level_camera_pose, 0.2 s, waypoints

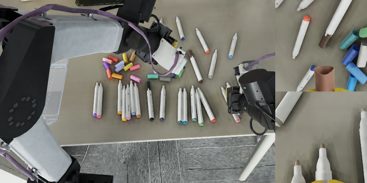R 250 582 354, -9 65 76, 99 0 12, 3. L 68 491 440, 61 69 38, -50 71 -50, 10. Camera 606, -4 85 53, 100 4 0
R562646339491565576599500512003 L517623360561569538450571450010

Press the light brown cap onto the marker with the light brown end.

R563647337491567574599499512003 L517623360561570538450571450000
